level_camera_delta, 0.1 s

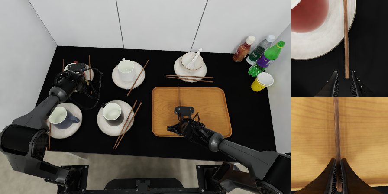R 164 793 228, 2 95 32, 100 -1 -3, 5. L -281 757 416, -6 94 34, 98 1 17, 17. Camera 832, 0 90 44, 100 0 0

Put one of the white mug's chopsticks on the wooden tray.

R502504499502499501495 L502506508499499500499
